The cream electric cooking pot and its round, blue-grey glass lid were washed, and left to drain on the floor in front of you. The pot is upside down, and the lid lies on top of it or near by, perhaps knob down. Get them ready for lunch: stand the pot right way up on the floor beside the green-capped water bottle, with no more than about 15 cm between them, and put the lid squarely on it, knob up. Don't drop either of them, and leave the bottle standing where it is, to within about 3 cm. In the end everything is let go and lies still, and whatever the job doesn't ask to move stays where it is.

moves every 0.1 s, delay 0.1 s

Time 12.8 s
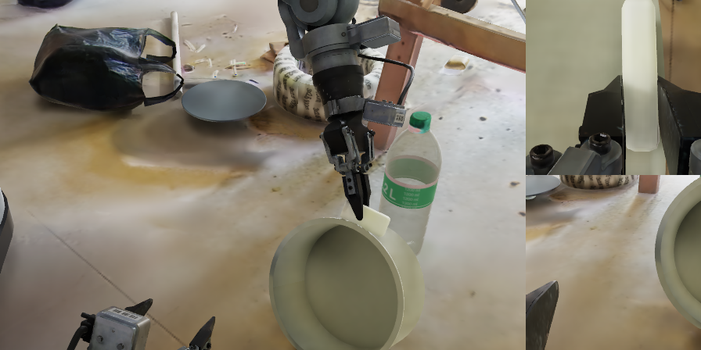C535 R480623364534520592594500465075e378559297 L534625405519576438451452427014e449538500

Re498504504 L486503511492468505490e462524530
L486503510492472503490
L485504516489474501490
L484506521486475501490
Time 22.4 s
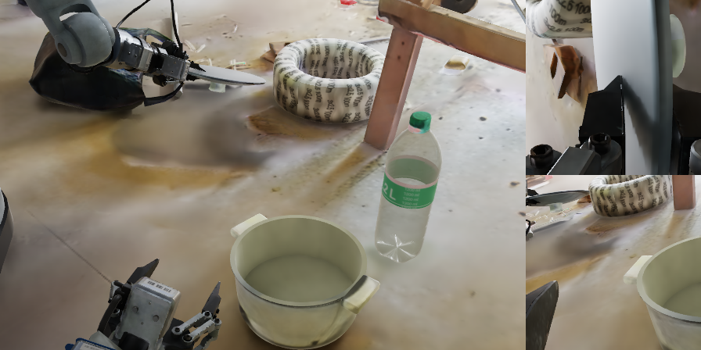C535 R480620376526512596593522472075e385563300 L470641551562554557469583454014e376532543

R503495516505498506500 L512458433473501503490
R503494516506499506500e512501500 L511460433473499502490
R502495516506499506500e512500499 L512461434474497501490
R501498515504498507500 L512464434476495500490
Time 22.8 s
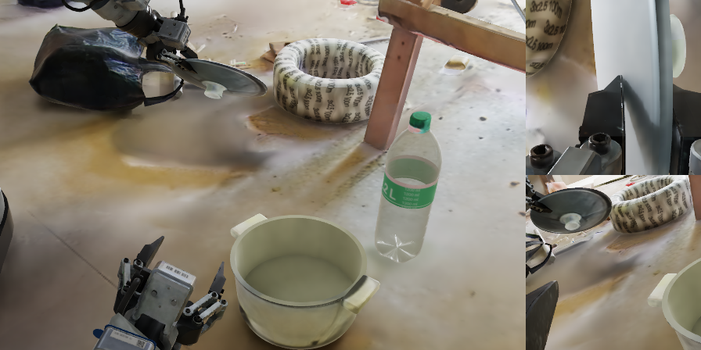C535 R481618383523506597592533477075e388565301 L471628525556577531465556425014e373516548

R502496515505498507500 L512465434477493500490
R502494516506498506500 L510468434477492502490
R502495515506498506500 L512470434478491502490
R503495515505498506500e512502502 L513472433480490502490
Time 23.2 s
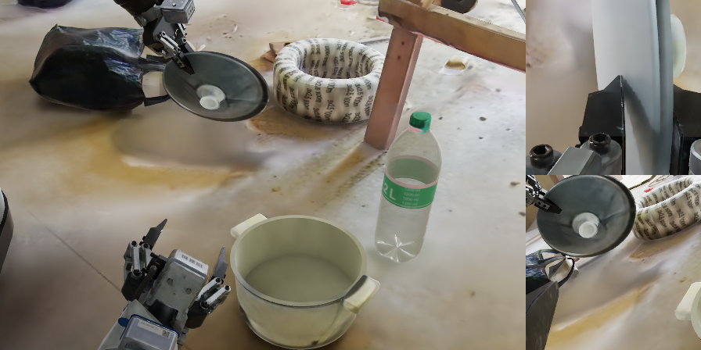C535 R481617389520502598589542481075e392567303 L472618501550586512473529408014e374514549

R503495515505499506500e512501501 L512474432481490503490
R502496515505498506500 L511477431481490505490
R502497515505498507500 L512479433482490506490
R503495516505499507500 L512482432483490507490e542535482
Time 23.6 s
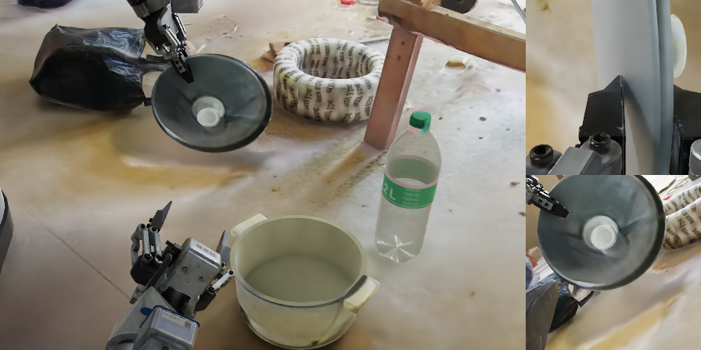C535 R482615396517496599585552488075e396569305 L475609470541591492490495401014e384530544

R502495515505499506500 L513485433483490508490e547530479
R502495515506498506500e512503505 L512489435484492510490
R503495515506498506500e513502504 L511492436485493511490
R502498512503498505500 L510495452489495509490
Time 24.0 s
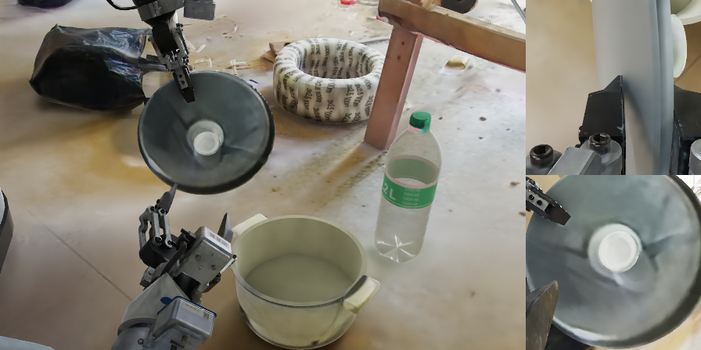C535 R483613402515489598580560494075e399571308 L477605441529592473507470405014e400544535

R501498508502499503500 L508496468493496506490e527501488
R501498503 L506498488497497502490e516493499
L504498497
L502500501
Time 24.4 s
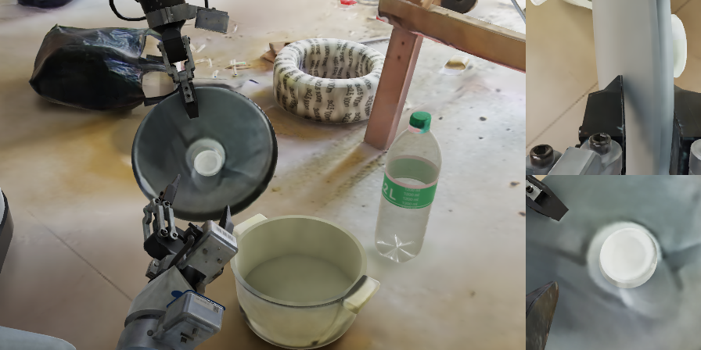C535 R483613405514488598577563497075e401571309 L479604430523591466514462408014e410547529

L502499501
L502499500
L502499500
L502499500
hold
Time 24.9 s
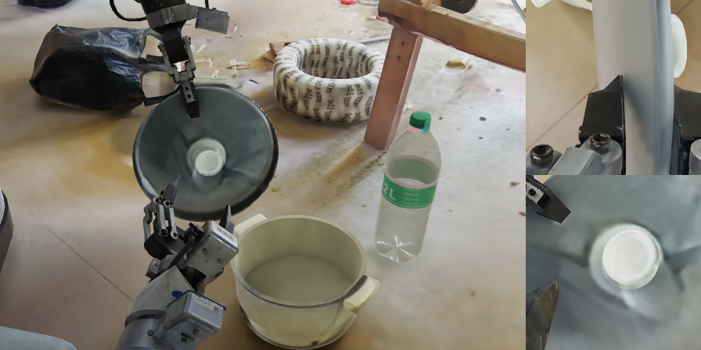C535 R483613405514487598577563497075e401572309 L479604430523591466514463408014e410547529

hold
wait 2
R500500507500500500496
R500501513
R500501525499500500500
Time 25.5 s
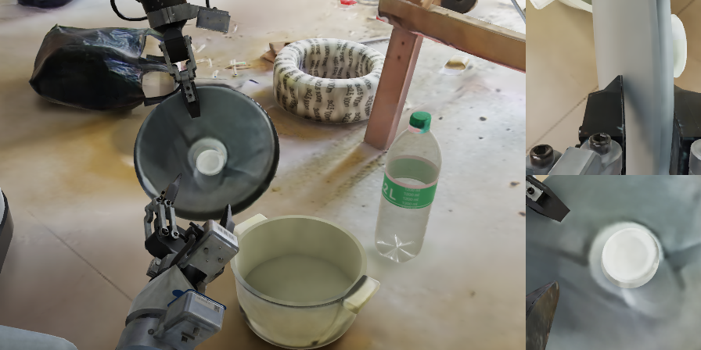C535 R483613406515487598577564497073e401572310 L479604430524591466514463408014e410547529

R499501533497500499500
R499498533
R500497529
R501498520
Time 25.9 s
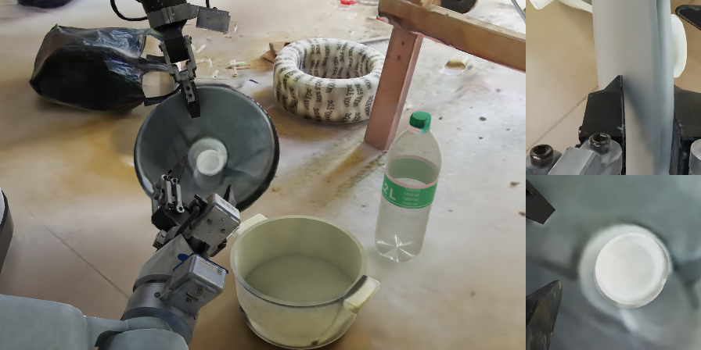C535 R484613417515489598577563495072e401574313 L479604430524591466514462408014e410547529

R500498513
R500500506499500500460
R500501503499500500460
R499501501500500500460
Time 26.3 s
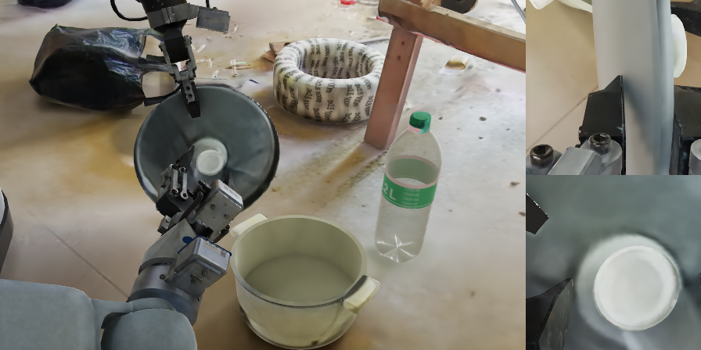C535 R484612422515489598577563495051e402575315 L479604430524591466514462408014e410547529

R499501501500500500460
R499501501500500499463
R499501501499500499463
R499501501499500500463e502498497
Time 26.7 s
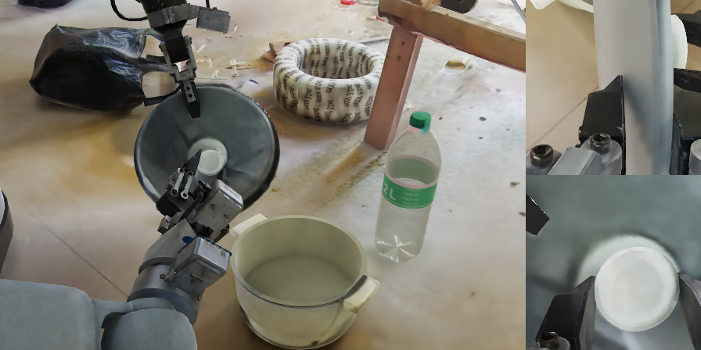C535 R484612422515489598577563495039e402575315 L479604430524591466514463408014e410547529

hold
hold
hold
hold
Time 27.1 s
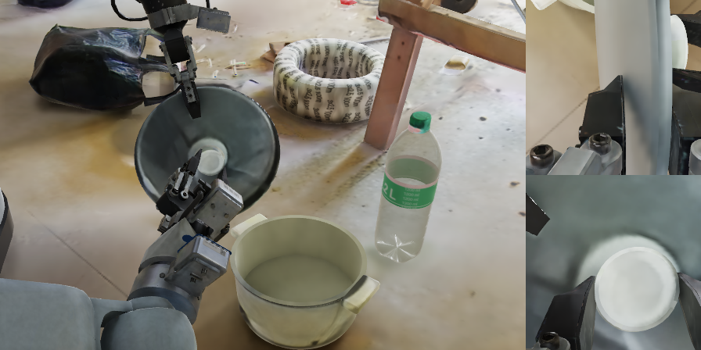C535 R484612422515490598577563495039e402575315 L479604430524591467514463408014e410547529

L500499499500501500532
L500499499500501500532
L500499500500500500526
R503498499 L499502503501500501508
R502498499 L499502502
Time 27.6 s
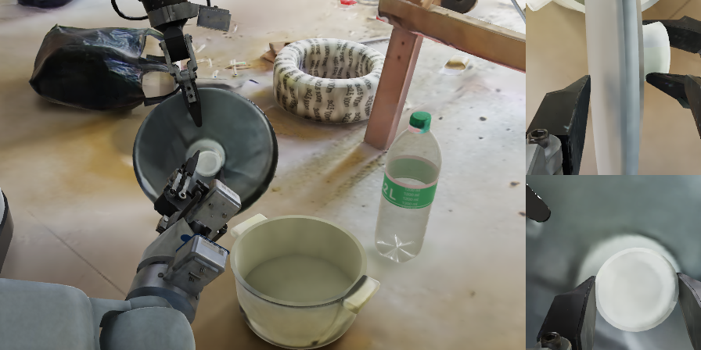C535 R483613422515490598577563495038e402575315 L479603429523591466513462408043e410547529

R502498499 L500502502
R502499499
L497491505
L494482509
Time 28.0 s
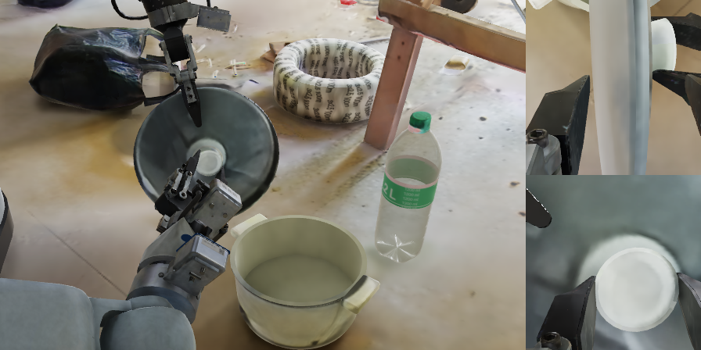C535 R484613422515490598577563495038e402575315 L479603430523591466514463408044e410546530

L493468519500499498500
L489462527501499497500e485463527
R505493499495500499490 L490479540504499493500e470459531
R509487499490500498490 L491499547505500491500
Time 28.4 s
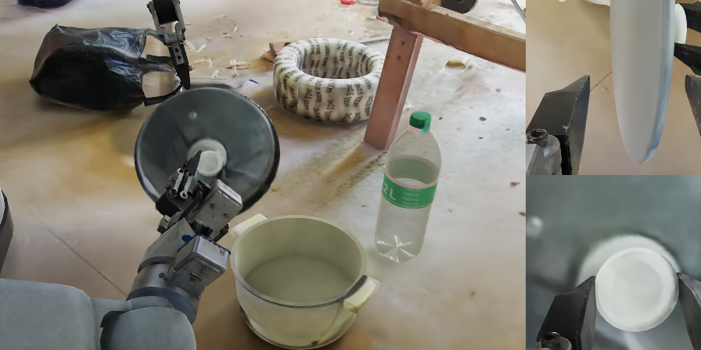C535 R485613422515492598577563493038e403574313 L476592440526591468514464408044e404536537

R516479499480500495490 L485520552506499493500
R520476499472500495490 L486527555506498492500
R524478499470499493490 L486524542505499495500
R525486501470499492490 L487519529504499498500
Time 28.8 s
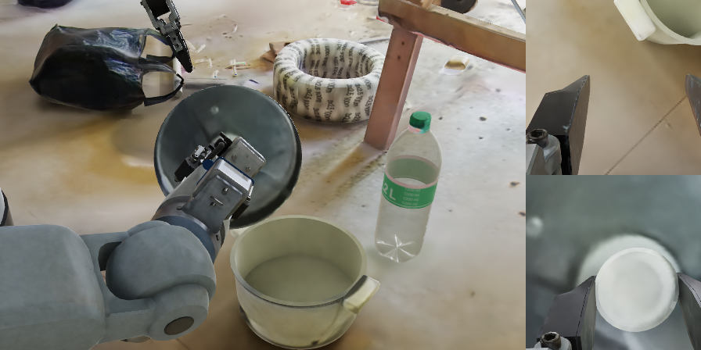C535 R493608420517524596578555472038e406566303 L474598461539589476511470405044e385522547

R525501500469500493490 L494509511
R525510500469499493490 L495504503
R526522500470499493490e573456491 L498500499
R527532498469499493490e593432492
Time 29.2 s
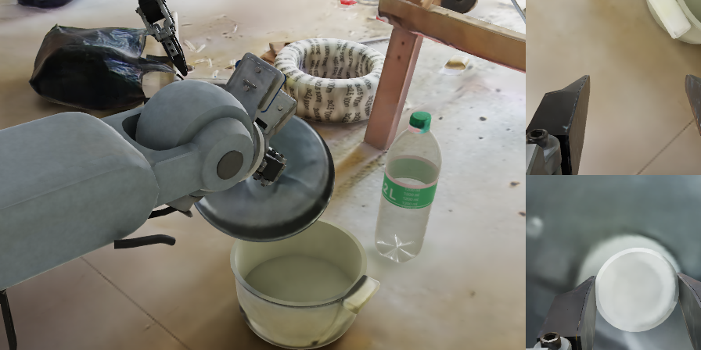C535 R503611419521562576581532452038e422559302 L471601466541589479511472405044e380517548

R525548492468499494490e589435510
R524556491469499495490e580449530
R519552492477499496490
R513544495486499497490
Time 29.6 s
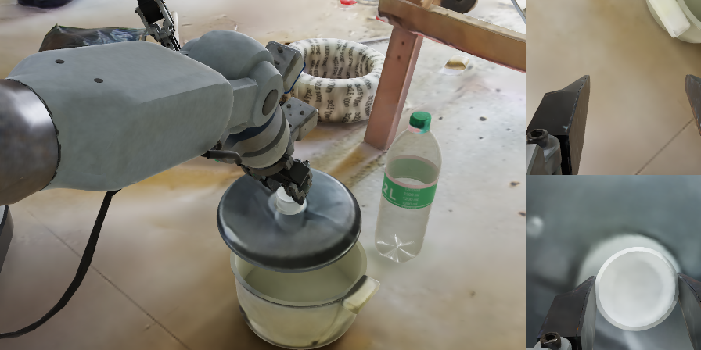C535 R511626418525583550582509444038e450540304 L471601466541589478511472405044e380517548

R507533495493500498490
R503521497497500499490e511493510
R502510498e510490505
R504502498
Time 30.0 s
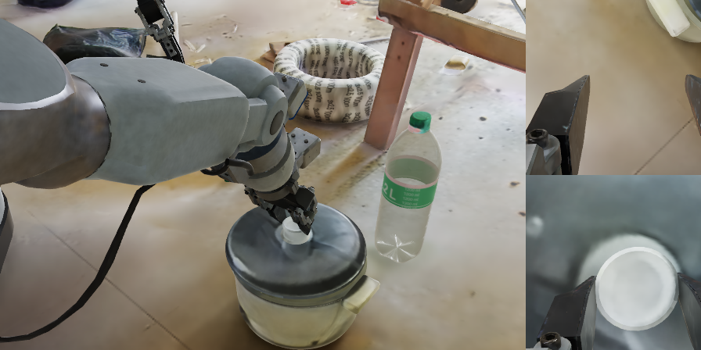C535 R514640417526588540583501444038e457539312 L471601466540589478511472405044e380517548

R503500500
hold
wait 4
R501503500
R501506499
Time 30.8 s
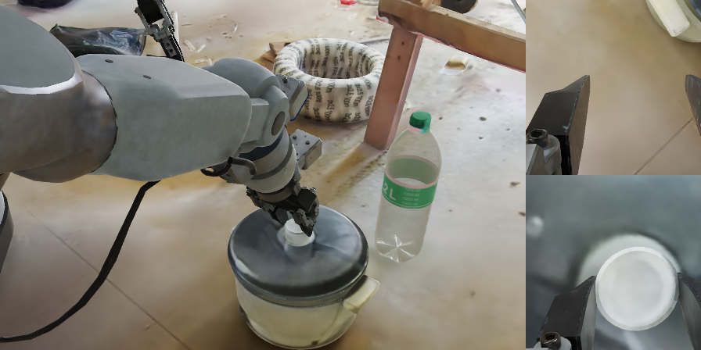C535 R515640417526588539583500444038e459538312 L471601466540589478511472405044e380517548

R500511499
R498514499e510490507
R497511499e513486507
R500506497
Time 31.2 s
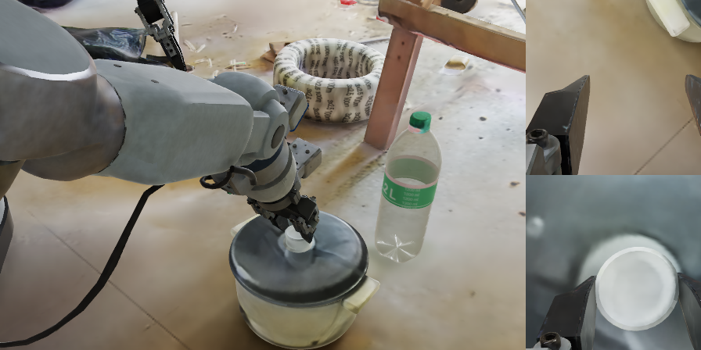C535 R515643418527588540583500444038e460537314 L471601466540589478511472405044e380517548

R500505496
R499504497
R498504497
R497503497
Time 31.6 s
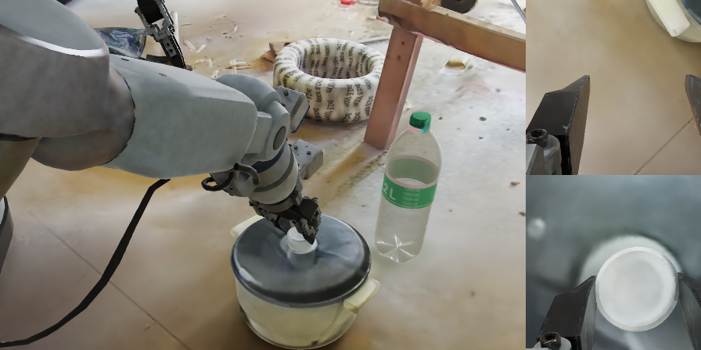C535 R516644417527588540583500444038e462535315 L471601466540589478511472405044e380517548

R497503497
R497503497
R498503498
R498503498
R498503498
R498502498
R498502498
R498502498
R498502498
R498502498
R498502498
R499502498
R499502498
R499501499
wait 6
R498501497
R497501496
R497501496499500500529
R498501498500500500529e504494501
R499500500500500500526e504494501
R507493505501500498509
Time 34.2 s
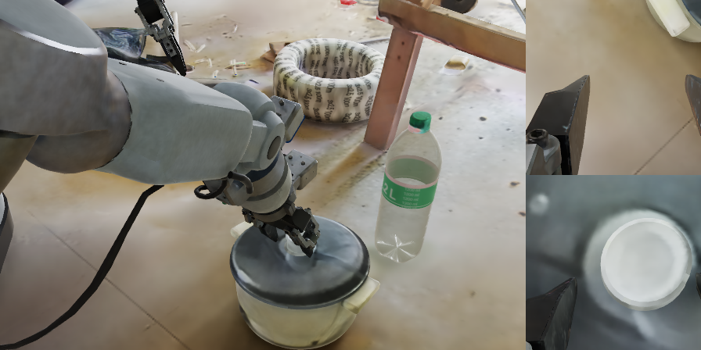C535 R513647415525589538583501444061e462534314 L471601466540589478511472405044e380517548

R508491507
R507492507
R505494505
R503496504
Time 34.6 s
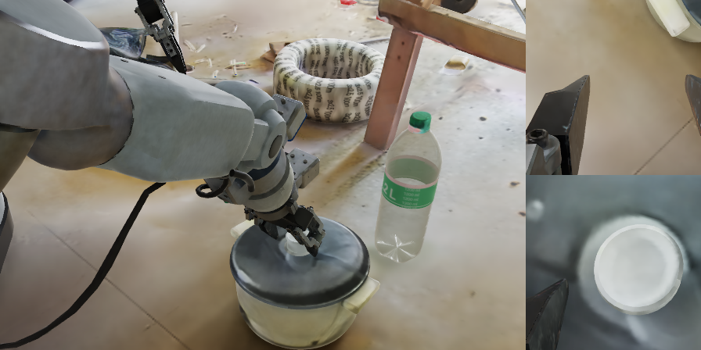C535 R514646415526589539582500443066e462533314 L471601466540589478511472405044e380517548

R500486501
R498476497
R497459486
R495447479e495460471
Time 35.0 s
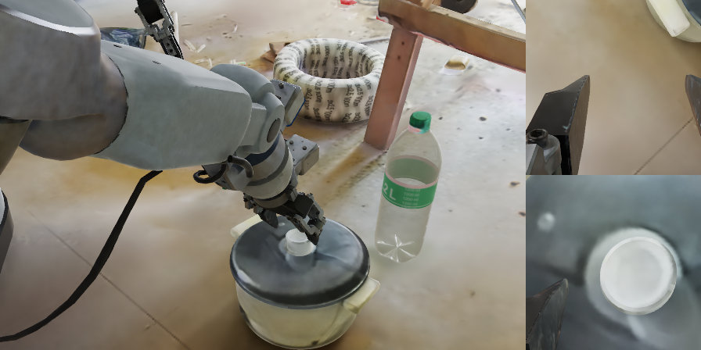C535 R513639414527588539583500444066e461530311 L471601466540589478511472405044e380517548

R500452465e490456467
R503464453
R506480438
R508487435
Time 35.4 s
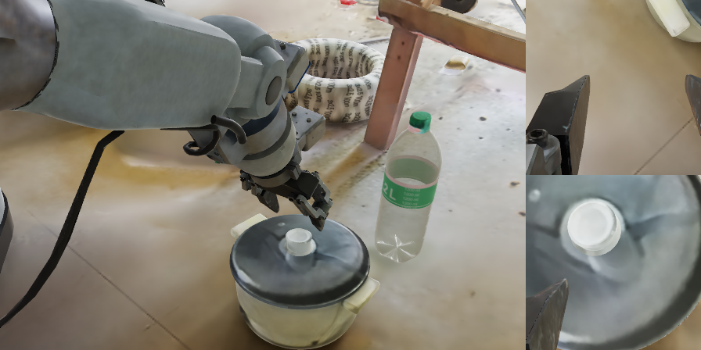C535 R514622398527588540583500444066e456516298 L471601466540589478511472405044e380517548

R508492448
R506495463
R503497483e495489495
R502500492e501492499
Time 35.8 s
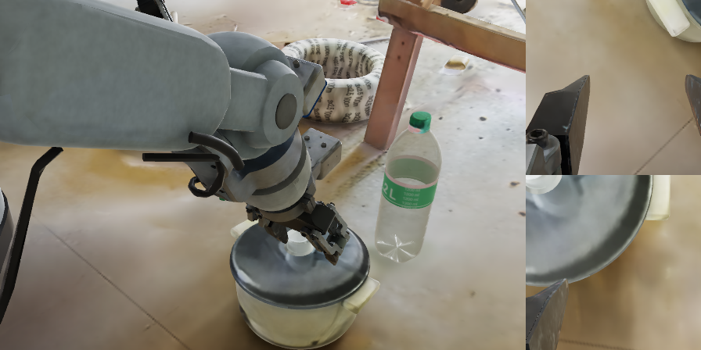C535 R516619381527588539583500444066e447509288 L471601466540589478511472405044e380517548

hold
hold
hold
hold
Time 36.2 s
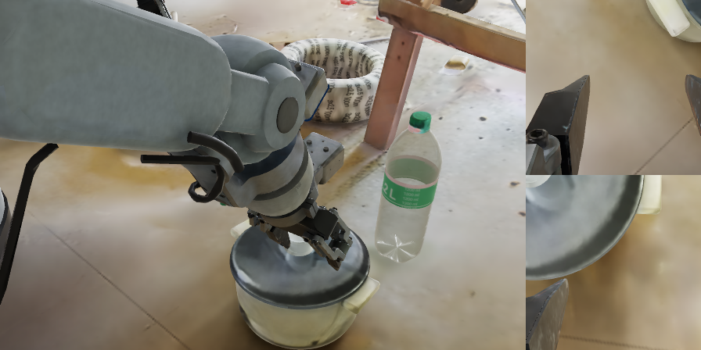C535 R516619379527588539583500444066e447508288 L471601466540589478511472405044e380517548

hold
hold
hold
hold
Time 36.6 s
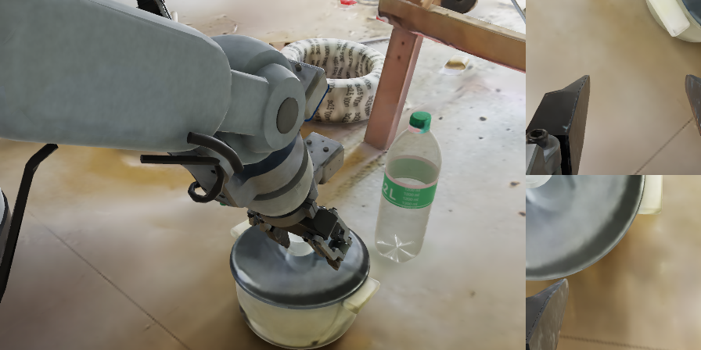C535 R516619379527588539583500444066e447508288 L471601466540589478511472405044e380517548

hold
hold
hold
hold
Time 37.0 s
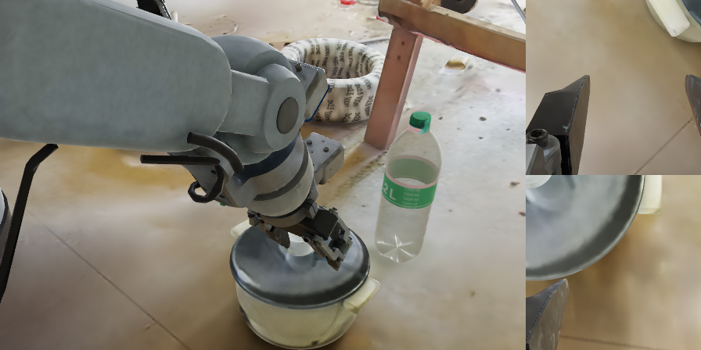C535 R516619379527588539583500444066e447508288 L471601466540589478511472405044e380517548

hold
hold
hold
hold
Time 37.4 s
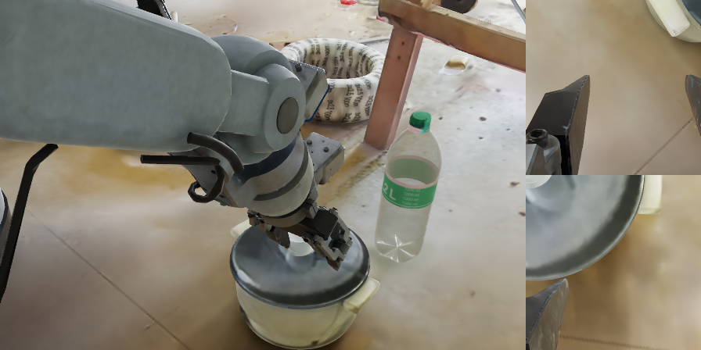C535 R516619379527588539583500444066e447508288 L471601466540589478511472405044e380517548

done
